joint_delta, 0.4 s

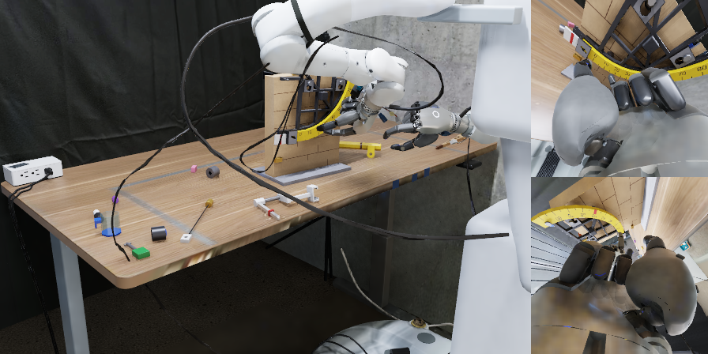R joints -94 -66 -23 -119 -100 -21 -47, 287 -79 119, 86 29 -41, -15 -64 -76, 31, tips -81 -143 223, -79 -183 224, -38 -138 130, -17 -140 127, 0 -149 119. L joints -15 51 116 -147 107 -19 -62, 410 57 158, 91 39 -14, 33 -89 -30, 44, tips -59 144 220, -59 198 221, -22 149 125, -2 151 121, 15 158 110. Camera -520 1135 496, 69 -64 -32, -68 -73 0

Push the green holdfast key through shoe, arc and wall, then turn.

R500500500500500500500499t500500500i500500500 L616613536531697701537503t500500500i500500500l500500500
